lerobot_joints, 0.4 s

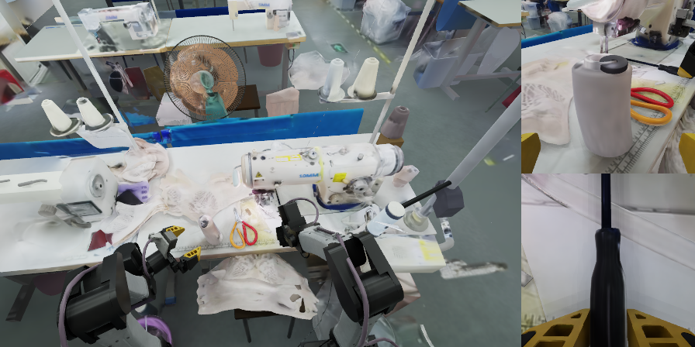R joints 16 100 48 -10 6 10, 365 -140 19, 48 4 -88, 9 -100 0, 21. L joints 20 104 22 60 70 19, 335 190 99, 63 -77 -13, -77 -63 3, 89. Camera -52 -22 871, 64 -4 -77, -8 -100 -2
{"right_j1.pos": 16.0, "right_j2.pos": 99.7, "right_j3.pos": 47.7, "right_j4.pos": -10.1, "right_j5.pos": 5.8, "right_j6.pos": 9.7, "right_grip.pos": 22, "left_j1.pos": 20.2, "left_j2.pos": 104.4, "left_j3.pos": 22.1, "left_j4.pos": 60.4, "left_j5.pos": 70.1, "left_j6.pos": 19.0, "left_grip.pos": 95}

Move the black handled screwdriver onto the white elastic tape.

{"right_j1.pos": 16.0, "right_j2.pos": 99.7, "right_j3.pos": 47.7, "right_j4.pos": -10.0, "right_j5.pos": 5.9, "right_j6.pos": 9.7, "right_grip.pos": 36, "left_j1.pos": 20.2, "left_j2.pos": 104.4, "left_j3.pos": 22.1, "left_j4.pos": 60.4, "left_j5.pos": 70.1, "left_j6.pos": 19.0, "left_grip.pos": 95}
